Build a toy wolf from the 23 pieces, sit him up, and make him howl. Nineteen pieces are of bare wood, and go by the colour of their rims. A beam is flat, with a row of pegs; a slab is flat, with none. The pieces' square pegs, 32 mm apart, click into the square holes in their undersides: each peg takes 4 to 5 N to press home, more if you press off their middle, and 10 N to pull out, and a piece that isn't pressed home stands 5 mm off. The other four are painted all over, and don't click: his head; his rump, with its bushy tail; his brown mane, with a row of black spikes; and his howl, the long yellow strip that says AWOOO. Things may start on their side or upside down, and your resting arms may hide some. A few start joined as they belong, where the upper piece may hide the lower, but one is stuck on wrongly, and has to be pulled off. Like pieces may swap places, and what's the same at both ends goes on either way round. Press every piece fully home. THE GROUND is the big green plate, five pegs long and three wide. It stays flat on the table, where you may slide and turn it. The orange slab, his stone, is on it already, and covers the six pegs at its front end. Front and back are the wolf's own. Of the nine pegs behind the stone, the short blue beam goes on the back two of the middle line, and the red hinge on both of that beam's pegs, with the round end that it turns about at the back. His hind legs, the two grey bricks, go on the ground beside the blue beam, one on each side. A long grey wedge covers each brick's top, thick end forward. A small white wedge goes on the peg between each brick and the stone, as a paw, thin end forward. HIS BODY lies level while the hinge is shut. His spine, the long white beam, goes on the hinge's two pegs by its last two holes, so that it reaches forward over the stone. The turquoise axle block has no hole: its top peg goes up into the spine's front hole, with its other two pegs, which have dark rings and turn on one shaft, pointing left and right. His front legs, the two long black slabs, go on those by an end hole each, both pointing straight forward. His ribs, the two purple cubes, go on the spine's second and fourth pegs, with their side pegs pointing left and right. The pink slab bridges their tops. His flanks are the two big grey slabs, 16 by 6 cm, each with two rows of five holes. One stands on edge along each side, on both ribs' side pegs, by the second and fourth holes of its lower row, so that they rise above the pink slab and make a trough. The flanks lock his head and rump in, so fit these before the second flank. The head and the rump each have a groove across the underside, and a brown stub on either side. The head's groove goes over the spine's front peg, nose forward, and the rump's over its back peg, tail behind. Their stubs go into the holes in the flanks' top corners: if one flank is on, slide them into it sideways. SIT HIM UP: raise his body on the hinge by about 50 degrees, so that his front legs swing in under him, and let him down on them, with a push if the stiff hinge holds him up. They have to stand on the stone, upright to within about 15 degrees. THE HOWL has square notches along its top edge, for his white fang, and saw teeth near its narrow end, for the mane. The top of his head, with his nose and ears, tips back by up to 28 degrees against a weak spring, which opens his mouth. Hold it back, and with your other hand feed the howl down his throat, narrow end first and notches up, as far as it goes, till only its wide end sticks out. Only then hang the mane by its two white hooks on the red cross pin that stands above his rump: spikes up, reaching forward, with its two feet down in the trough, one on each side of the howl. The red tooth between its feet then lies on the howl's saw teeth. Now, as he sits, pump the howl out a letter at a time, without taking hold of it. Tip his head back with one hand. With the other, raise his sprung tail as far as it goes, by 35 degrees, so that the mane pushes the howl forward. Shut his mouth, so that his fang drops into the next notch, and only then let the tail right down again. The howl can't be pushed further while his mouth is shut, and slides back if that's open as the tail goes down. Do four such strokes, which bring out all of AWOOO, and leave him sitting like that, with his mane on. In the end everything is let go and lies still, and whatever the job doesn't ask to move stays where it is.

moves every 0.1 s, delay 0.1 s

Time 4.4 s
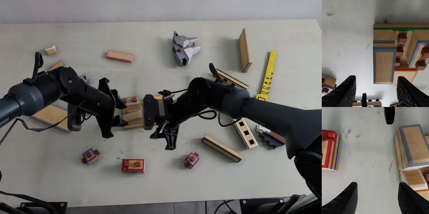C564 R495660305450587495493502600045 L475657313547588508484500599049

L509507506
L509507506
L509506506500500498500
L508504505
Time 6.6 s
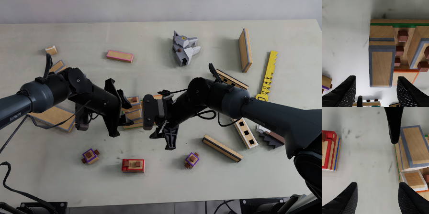C564 R495660305450587495493501600045 L478660315549587507484501599049

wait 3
L503507504499499500500
L507513508499498500500
L509517507
L509516504
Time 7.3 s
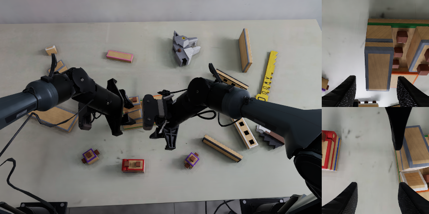C564 R495660305450587495493501600045 L479663316549587507483502598049

L508513502
L505508501
L504507501
L504507500
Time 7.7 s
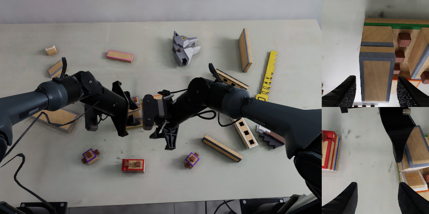C564 R495660305450587495493501600045 L482667317549587508482502598049

L504508501
L503505500
L503505500
L503506501
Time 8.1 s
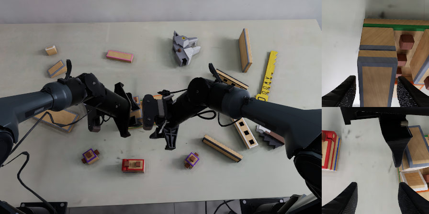C564 R495660305450587495493501600045 L483669317549587508482502598049

L503506501
L502504500
hold
L500500500501500500460
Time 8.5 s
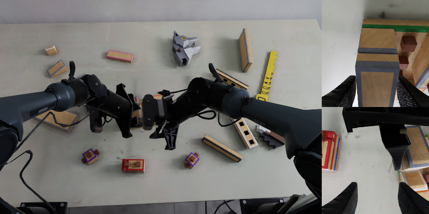C564 R495660305450587495493501600044 L484671317549587508482502598049

L499500500501500500460
L499500499500500500467
L499500499500500500470
L499500499500500500470
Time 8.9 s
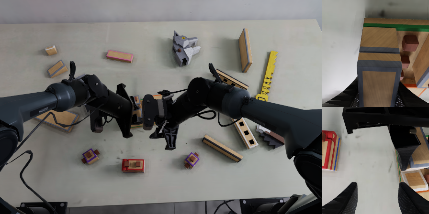C564 R495660305450587495493501600044 L484671318549587508482501598031

L499500499500500500470
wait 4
L494500489500503500490
L491501482500505500490
L490502477500506501490
L492502481499504501490
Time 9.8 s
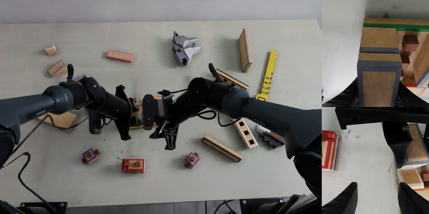C564 R495660305450587495493501600044 L484671315550586508484500599031

L493503483499504501490
L493505483498504501490
L493505482498505501490
L493506482498504501490
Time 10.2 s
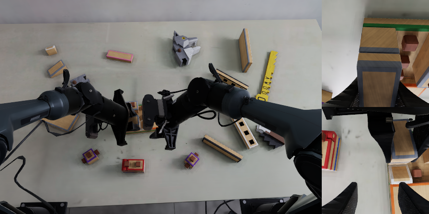C564 R495660305450587495493501600044 L482671312550586507488499599031

L493506481497504501490
L493505481497503501490
L493507481496503501490
L494507482496503501490
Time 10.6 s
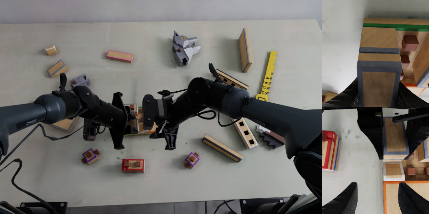C564 R495660305450587495493501600044 L481671309550586507491497600031

L495507484496503501490
L495506486496502501490
L495506487495501501490
L495506487495500501490
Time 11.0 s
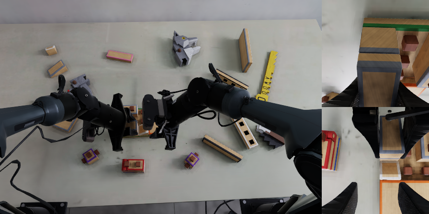C564 R495660305450587495493501600044 L481671308551586507493496600031

L495506487495500501490
L495506487495500501490
L500500500500500500490
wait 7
R500503509503500500500
R500507517506501500500
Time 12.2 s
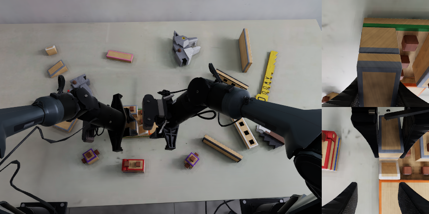C564 R495661305450587495493501600044 L481671308551586507493496600031

R495514515505501500500
R491519509503501500500
R493514504
R491513501
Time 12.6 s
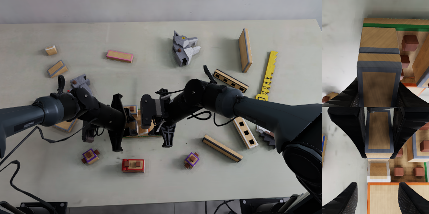C564 R493665309451587500493497600044 L481671308551586507493496600031

R491513501
R491513501
R494509501
R495507500
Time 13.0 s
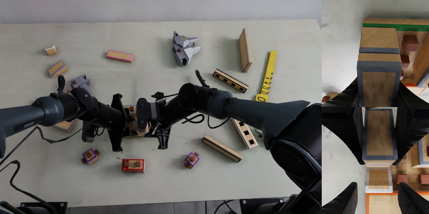C564 R491670309451587500493497600044 L481671308551586507493496600031

R495506501
R495507501
R496505500
R496505500
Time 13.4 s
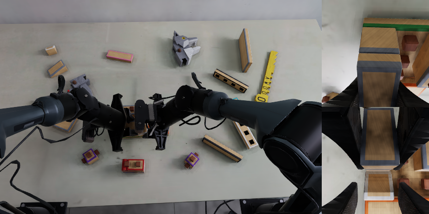C564 R489672309451587500494497600044 L481671308551586507493496600031

R495506500
R496506500
R497504500
R499501501
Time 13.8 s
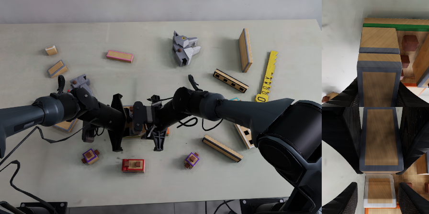C564 R488674309451587500494497600044 L481671308551586507493496600031

R499500501500499501460
R500499501500499501460
R500500500500500500470
R500500500500500500470
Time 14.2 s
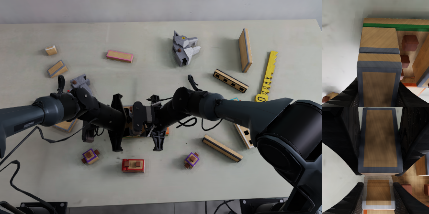C564 R488674309450587500493496600031 L481671308551586507493496600031

R500500500500500500470
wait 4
R501500500497500500490 L498506499497501501490
R501500501495500499490 L496512499495501502490
R501500502496501499490 L493518494494501503490
L489524489493501505490
R499497503499501501490 L486530485492502507490
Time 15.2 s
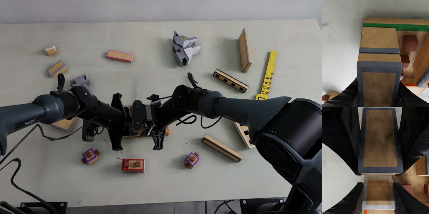C564 R488674309451587498493498600031 L481671308551586505493498600031

R496493505500502502490 L483536481491502509490
R495490507501502503490 L484531483492501508490
R493486508501502504490 L485529484493502507490
R492482510502502505490 L485529483493502507490
R490479511503502505490 L485529483493502507490
R488475512504502506490 L485529483493502507490
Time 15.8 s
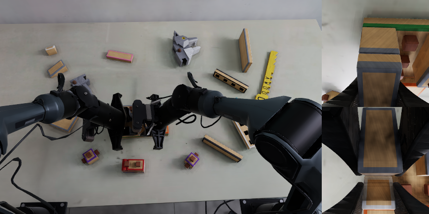C564 R487674309450587497493499600031 L481671309551586505492499600031

R487472514504503507490 L485529483493502507490
R486468515505503508490 L485529483493502507490
R484464517506503509490 L485529483493502507490
R485465517506503509490 L485529483493502507490
R485466516506503508490 L485529483493502507490
R490465512504502506490 L485529483493502507490
R495464509503502505490 L486529482493502507490
R498463508502502504490 L485529483493502507490
R497464507503501505490 L485529483493502507490
R499471505502501503490 L486529483493502507490
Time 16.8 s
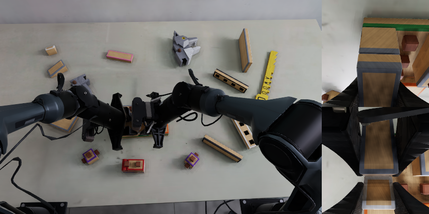C564 R487670310450586498493498600031 L481671309552586505492499600031

R503484500 L486529482493502508490
R505488497498501499490 L486529482493502508490
R507491495498500498490 L485529483493502507490
R509493494497499497490 L485529483494502507490
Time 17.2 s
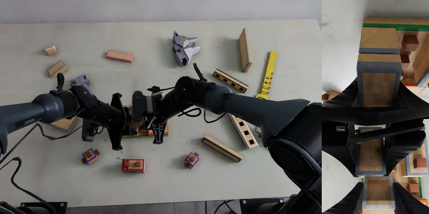C564 R487665311448586499494497600031 L481671309552586505492499600031

R508494495498499498490 L485529483494502508490
R506495496 L485529483493502508490
R504495498 L485529483493502507490
R504496499 L485529484494502507490
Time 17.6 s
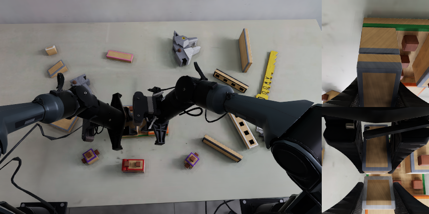C564 R488664310450587498493499600031 L481671309552586505492499600031

R504496499 L485529483494502508490
R504496498 L485529483493502508490
R504496499 L485529483493502507490
R504496499 L485529483494502507490
R504497499 L485529483494502508490
R504497499 L485529483493502508490
R504496499 L485529483493502507490
R504496499 L485529483494502507490
R504496499 L485529483494502508490
R504496499 L485529483493502508490
R504496499 L485529483493502507490
R503498499 L485529483494502507490
R503499500 L485529483494502508490
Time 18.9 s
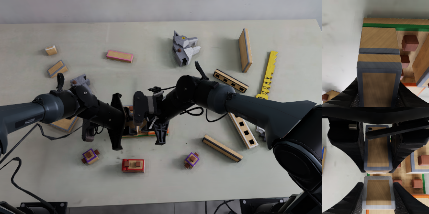C564 R489663309450587497493499600031 L481671309552586505492499600031

L485529483493502508490
L490519490496501505490
L495509496499501502490
L499500502501501500490
L503494507502500499490
L502497505502500499517
L501499504502501500517
L501499504502501500514
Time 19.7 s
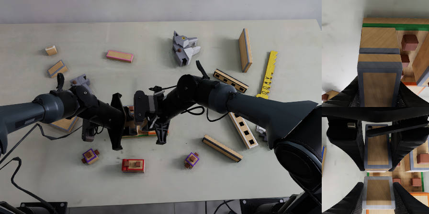C564 R489663310450587497493499600031 L481671309552585505492499600039

L501499504
L501498504
L501498504
L501499504
L496490504
L491481503
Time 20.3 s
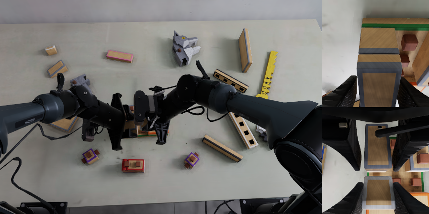C564 R489663310450587497493499600031 L480671309552586505493499600047

L487474502
L486469501
L491477502
L496485503
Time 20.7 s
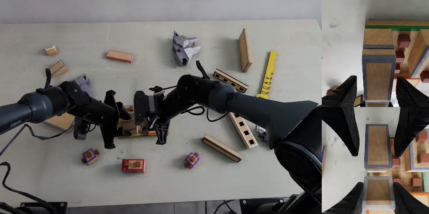C564 R489663310450587497493499600031 L476665308551586504493500600047

L500490505
L501491505
L501491505
L501492505
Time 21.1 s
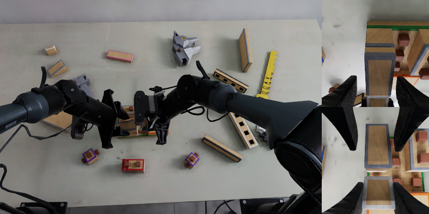C564 R489663310450587497493499600031 L475664308551586504493500600047

L501492505
L501492505
L501492505
L501492505
L501493505
L501496503
L500498501
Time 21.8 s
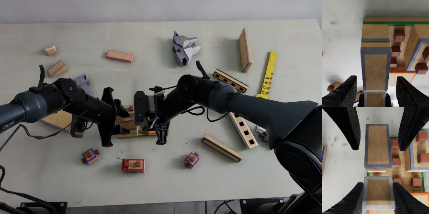C564 R489663310450587497493499600031 L476663309552585505493498600047

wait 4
L490490507502502502500
L481480513505504504500
L482481512505504503500
L480491519507506506500
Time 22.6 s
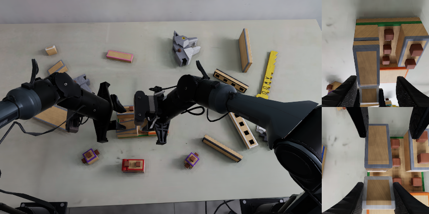C564 R489663310450587497493499600031 L472659311550586507495495600047

L480499527509509508500
L483502525509509508500
R502486504499502499490 L482506526509510509500
R504472508499504499490 L480509528509511510500
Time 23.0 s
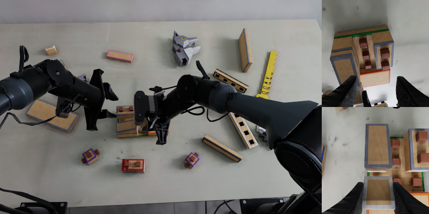C564 R490663309450587497493500600031 L466656319545589512504485599047

R504468510499504499490 L482508526508509509500
R491475519499509498490 L480508529508510510500
R479485527499514497490 L477508532509511511500
R477493525499514497490 L480508527508510510500
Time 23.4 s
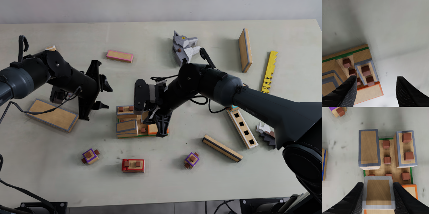C564 R490655314452588499501502600031 L460657328537591516516477596047

R474499525498515497490 L478508528508510511506
R471501526498516497490 L476509531509511512506
R475501522499514497490 L479508528508510510500
R474502522500515498490 L477507530508510511500
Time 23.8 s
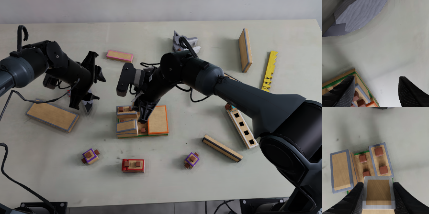C564 R482654323457590506522504598031 L452658338528594521532471590052

R472502524500516499490 L475507533509511512500
R475501521500514500490 L478506530508510510500
R474502520501515500490 L475507530508510511500
R472503522502517501490 L473507532508511512500
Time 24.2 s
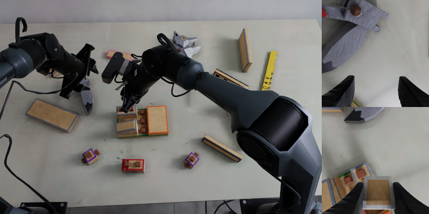C564 R475655330460591512536503593031 L445659345521595524543469585052

R475503518502515501490 L477506529507510511500
R475504518502515502490 L474506530507511512500
R473505519503516503490 L472506531508511513500
R476505516503514503490 L475505527507510511500
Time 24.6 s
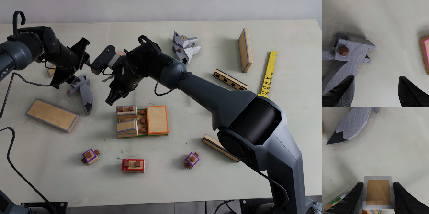C564 R468656336463591521553502585031 L437660354513595529556469577052

R476513515503514504490 L473505528507510513500
R475521515504514505490 L471505531507511514500
R477519514504511505490 L475505527506510512500
R482526509504506504490 L475504525505510512500
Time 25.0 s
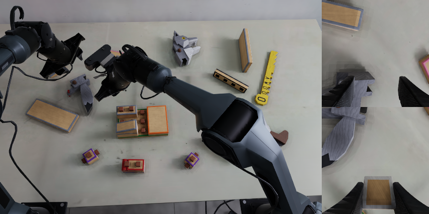C564 R463664342467590529568501573031 L426661363502594534569474568052

R487531506503502503490 L474504525505510512500
R489536504503500503490 L473504526505510513500
R492527501502499502490 L469505528505511514500
R493515499 L466505529505512516500
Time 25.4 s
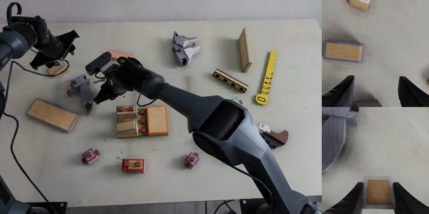C564 R461672343466589532570501571031 L419661369495593537577480561052

R492504499502499502490 L472504524504511513500
R491499500503499502490 L472504524504511513500
R492499500503499502490 L472504524504510513500
R492500500502499502490 L473505523503510513500
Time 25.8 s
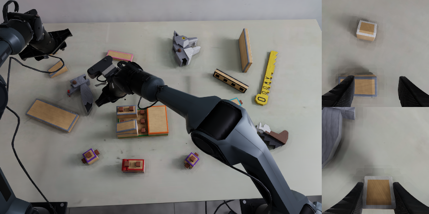C564 R461675343467589532570501571031 L407662376485590541586492550052

R492500499502498502490 L479510521503508510500
R492499499502498502490 L487513518502506506500
R492500499502498502490 L492514516502504504500
R492500499 L495513514502503503500
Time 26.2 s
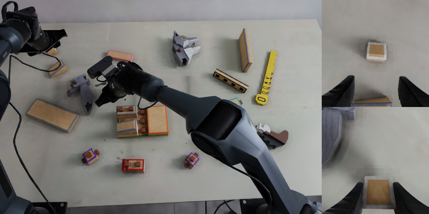C564 R461675343467589532570501571031 L402665381480588543589498545052

R492499499 L496511512502503502500
R492499499 L496510511502503502500
R493500499 L496509511502503502500
R493499499 L497509511502502502500
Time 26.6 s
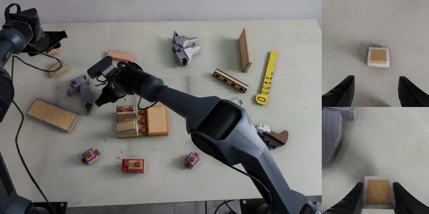C564 R461675343467589532570501571031 L400668383479588543590500544052

R492499499 L497508511502502502500
R492499499 L498506509502502501500
R492498499 L499505507502502501500
R492498499 L500503506502502501500
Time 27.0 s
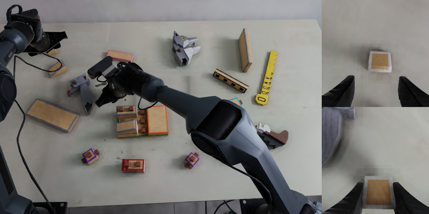C564 R462675343467589532570501571031 L399670384478588543590501543052

R492499499 L501503506503502500500
R492499499 L501503506502502500500
R492498500 L501503505
R492498499 L501504504
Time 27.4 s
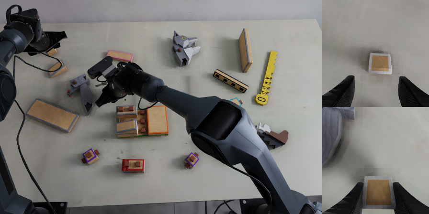C564 R462675343467589532570501571031 L399669384478587544590501543052

R492498499 L502504504
R492499499 L502504504
R492499499 L502504504
R492498499 L502504505
R492499499 L502504505
R492499499 L502504504
R492498499 L502504504
R492499499 L502504504
R492499499 L502504504
R492498499 L502504504
R492499499 L502504504
R492499499 L502504504
R492499499 L502503504
R492499499 L501501503
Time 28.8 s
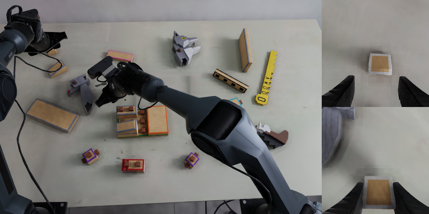C564 R462675343467589532570501571031 L399670385478587544591501542052

R492498499 L501500502
R493499499
R496500499
R497500500
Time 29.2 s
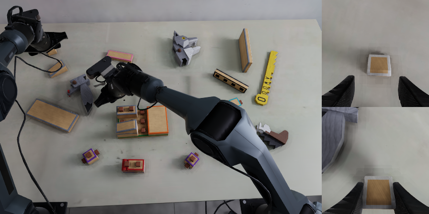C564 R460675343465588533570501571031 L399670385479587544591501542052

R497500500
R497500500
R497500500
R497500500
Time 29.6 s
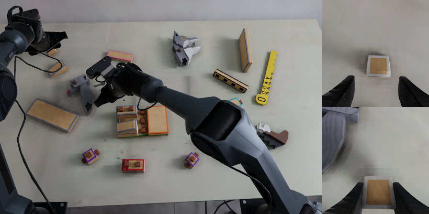C564 R460675343465588533570501572031 L399670386479587545591501542052

R497500500
R497503499
R497504499
R497506500
R498507499501500501490
R499508499
R499508499
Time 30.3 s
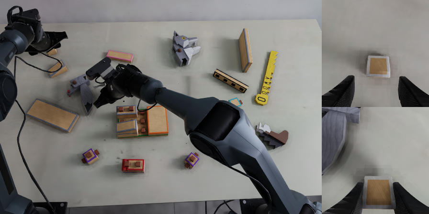C564 R459676343464587533569501572031 L399670386479587545591501542052

R500507500501500501490
R500508500
R500506500
R500504500
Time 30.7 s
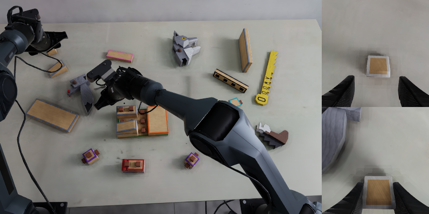C564 R459678343463587534569501572031 L399670386479587545591501542052

R501503500
R501503500
R501503499
R501503500
R501502500
R501502500
R501502500
R501502500
R501502500
R501502500
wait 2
